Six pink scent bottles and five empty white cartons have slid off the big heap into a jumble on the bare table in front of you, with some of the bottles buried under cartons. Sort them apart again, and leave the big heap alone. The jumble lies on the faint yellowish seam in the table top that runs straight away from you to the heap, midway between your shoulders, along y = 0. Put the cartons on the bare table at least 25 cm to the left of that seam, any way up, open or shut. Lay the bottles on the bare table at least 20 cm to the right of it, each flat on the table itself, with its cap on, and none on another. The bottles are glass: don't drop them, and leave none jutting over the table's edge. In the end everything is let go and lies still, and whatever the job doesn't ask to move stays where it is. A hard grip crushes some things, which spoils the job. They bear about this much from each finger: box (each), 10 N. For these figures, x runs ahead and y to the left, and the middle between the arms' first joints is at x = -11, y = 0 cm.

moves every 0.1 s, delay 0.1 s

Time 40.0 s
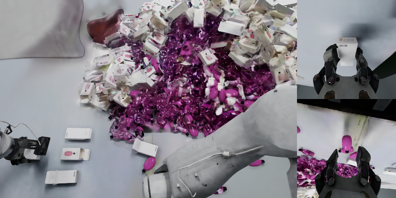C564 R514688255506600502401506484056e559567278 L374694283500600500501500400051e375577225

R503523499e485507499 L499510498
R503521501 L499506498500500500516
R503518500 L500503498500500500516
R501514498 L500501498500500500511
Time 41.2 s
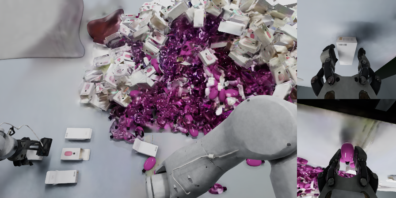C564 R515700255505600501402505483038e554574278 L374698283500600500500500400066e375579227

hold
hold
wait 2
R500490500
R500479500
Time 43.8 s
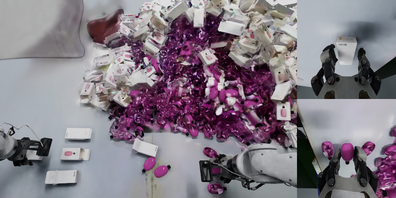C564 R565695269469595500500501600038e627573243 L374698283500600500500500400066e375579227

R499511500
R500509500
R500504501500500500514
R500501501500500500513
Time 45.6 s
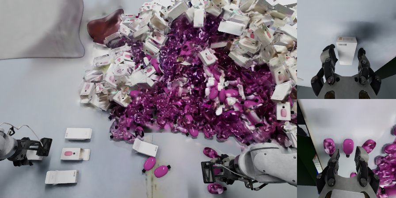C564 R566691268471596498496501600046e627571243 L374698283500600500500500400066e375579227

R447480507502481493500e468493549
R432493503502475492500e449503566
R429501501502475493500
R430505500502475493500
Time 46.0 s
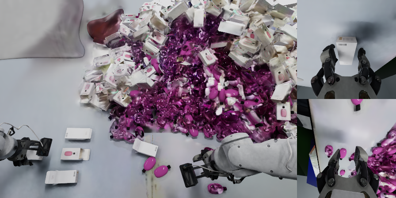C564 R547684271482598495471500596044e614568258 L374698283500600500500500400066e375579227

R431506502503476493500
R432505502504476493500e429519534
R434505503505477494500e431521523
R441504502504481496500
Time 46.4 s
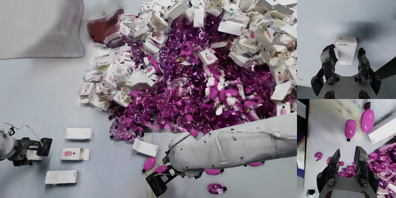C564 R520686272495600496440500580044e586572276 L374698283500600500500500400066e375579227

R449504502504483496500
R463503503503489497500
R472502501501495499500e475511501
R487501502e491509500
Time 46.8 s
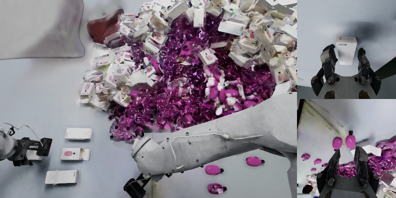C564 R502687272500600500425500566044e566577279 L374698283500600500500500400066e375579227

R495501500
hold
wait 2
R500508500
R500515500500499500500
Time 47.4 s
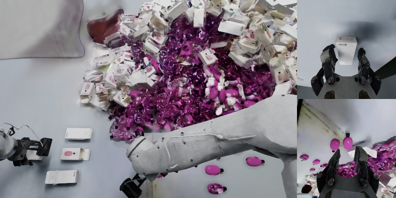C564 R500687273500600500425500566044e564579279 L374698283500600500500500400066e375579227

R500522499
R500524499
R500522498
R500519498
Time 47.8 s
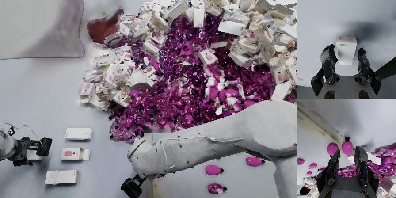C564 R499695273500600500424500565044e563584279 L374698283500600500500500400066e375579227

R500515499
R500511499
R500506499500500500486
R500503499500500500486e502506499
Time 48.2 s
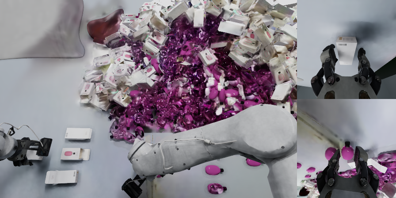C564 R499700272500600500424500566042e561588278 L374698283500600500500500400066e375579227

R500501500500500500491e503505499
R501501500500500500494
R501501500500500500494
R501501500500500500494
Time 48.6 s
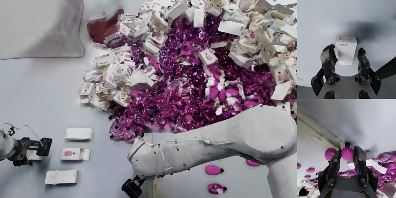C564 R499701272500600500424500565037e562588278 L374698283500600500500500400066e375578226

R501501500500500500504
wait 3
R501490500 L500488500
R501480500 L500477500
R513471503500504500500 L508463504
R526468506501508500500 L517456505501501499500
R546475509501513500500 L541463507501504499500
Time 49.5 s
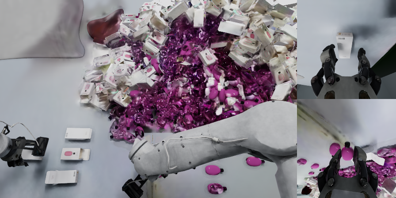C564 R503693272500600499427501568037e567584278 L376688282500600499501499400066e374575222

R559483510500516500500e564489491 L558474507501505500500
R569491510500519499500e572495483 L572487506501507499500
R568494509500520500500 L572495506501507499500
R568495508500519501500 L573499505500507499500
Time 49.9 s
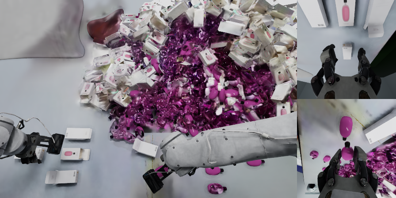C564 R526687276501600500444501583037e590579274 L397679283499600500496499400066e374574223

R569495509500519500500 L573499505500507499500
R570494509500520500500 L573499505501507499500
R569494509501520500500e557501449 L573500504501506499500
R569495509501520500500e552505444 L573500503500506499500e524521540
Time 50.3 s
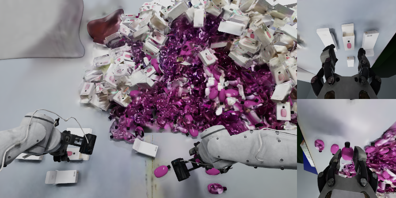C564 R553685280501600500468500595037e613575260 L425679285500600500489500401066e379578236

R568496507500520501500 L572499503500507500500e529524541
R564502508500519501500 L573500503500507499500
R562507510501518500500 L573500503500507499500
R544518506500511499500 L571500504500506500500
